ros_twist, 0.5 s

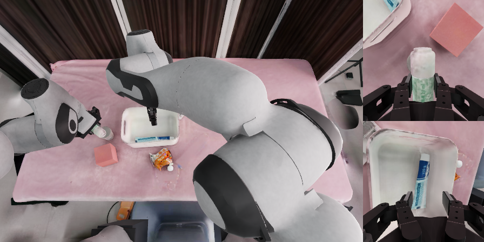R 467 88 158, -40 0 -92, -91 -15 39, 48. L 438 338 132, 6 0 -100, -81 59 -5, 31. Camera 146 -40 862, 40 2 -92, -1 -100 -3

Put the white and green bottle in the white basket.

right_twist: {linear: {x: 0.178, y: -0.148, z: -0.003}, angular: {x: 0.67, y: -0.28, z: 0.98}}
right_gripper: {position: 0.085}
left_twist: {linear: {x: 0.030, y: -0.241, z: 0.105}, angular: {x: -0.07, y: -0.13, z: 0.90}}
left_gripper: {position: 0.000}
